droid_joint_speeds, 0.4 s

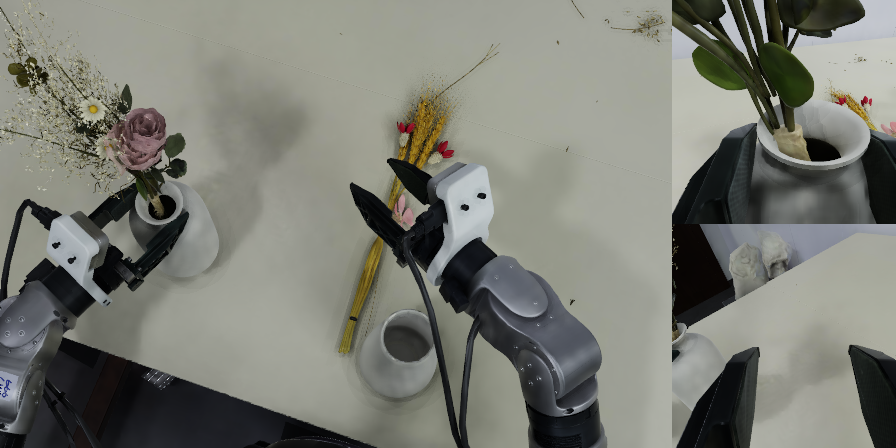R joints -61 -22 9 -7 61 58 4, 356 56 212, 50 85 -16, 81 -52 -28, 41. L joints 13 51 28 -19 -56 8 -28, 288 249 159, 92 -39 -4, -39 -92 0, 46. Camera 89 5 926, 29 10 -95, 32 -95 0

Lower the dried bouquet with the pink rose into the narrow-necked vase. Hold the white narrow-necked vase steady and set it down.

[-0.18, 0.31, -0.04, 0.27, 0.09, 0.33, -0.73, 0.49, 0.28, -0.22, 0.23, 0.22, 0.05, -0.21, -0.24, 0.99]
